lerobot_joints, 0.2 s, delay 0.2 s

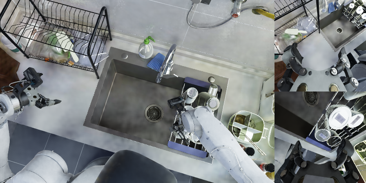R joints 13 -61 -20 -93 8 15 70, 412 -94 77, 1 6 -100, 75 -66 -3, 121. L joints 122 -64 -164 -129 -2 -40 -80, 253 450 258, 75 -29 -59, -37 -93 -2, 121. Camera 185 19 1173, 23 13 -96, 49 -87 0
{"right_j1.pos": 12.8, "right_j2.pos": -60.9, "right_j3.pos": -19.8, "right_j4.pos": -93.0, "right_j5.pos": 7.7, "right_j6.pos": 14.8, "right_j7.pos": 69.6, "right_grip.pos": 100, "left_j1.pos": 121.9, "left_j2.pos": -63.8, "left_j3.pos": -164.4, "left_j4.pos": -129.5, "left_j5.pos": -2.2, "left_j6.pos": -40.3, "left_j7.pos": -80.5, "left_grip.pos": 100}

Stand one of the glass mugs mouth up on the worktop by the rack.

{"right_j1.pos": 15.1, "right_j2.pos": -62.2, "right_j3.pos": -24.6, "right_j4.pos": -92.4, "right_j5.pos": 9.4, "right_j6.pos": 15.5, "right_j7.pos": 69.1, "right_grip.pos": 100, "left_j1.pos": 121.9, "left_j2.pos": -63.8, "left_j3.pos": -164.4, "left_j4.pos": -129.5, "left_j5.pos": -2.2, "left_j6.pos": -40.3, "left_j7.pos": -80.5, "left_grip.pos": 100}
